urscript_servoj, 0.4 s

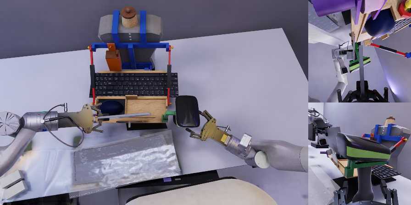R joints 32 65 -103 -93 15 -64 -36, 319 -164 121, 66 73 17, 71 -68 16, 68. L joints -53 70 67 -96 132 19 61, 370 132 215, -1 -93 -37, 94 -13 30, 7. Camera 124 29 848, 38 -9 -92, -22 -98 0
servoj([0.5601, 1.1361, -1.7952, -1.6311, 0.2610, -1.1192, -0.6287]) # right
rq_move(6) # right
servoj([-0.9180, 1.2250, 1.1708, -1.6819, 2.2984, 0.3261, 1.0584]) # left
rq_move(229) # left

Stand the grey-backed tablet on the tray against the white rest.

rq_move(3) # right
servoj([-0.9328, 1.1882, 1.1693, -1.6668, 2.3514, 0.3819, 1.0867]) # left
rq_move(255) # left
